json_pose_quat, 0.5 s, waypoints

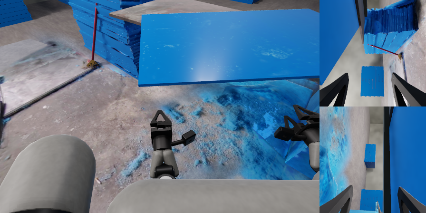R 458 -430 -114, 100 7 -2, 2 0 100, 58. L 426 66 -113, 100 7 0, 0 -2 -100, 58. Base. Camera 64 63 336, 68 1 -73, 1 -100 0
{"right": {"position": [0.458, -0.430, -0.114], "rotation": [0.479, 0.486, 0.523, 0.512], "gripper": 0.058}, "left": {"position": [0.426, 0.066, -0.113], "rotation": [0.513, -0.524, 0.476, -0.486], "gripper": 0.058}, "base": [0.000, 0.000, 0.000]}

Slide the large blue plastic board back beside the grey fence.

{"right": {"position": [0.459, -0.430, -0.001], "rotation": [0.479, 0.485, 0.522, 0.512]}, "left": {"position": [0.426, 0.066, -0.001]}}
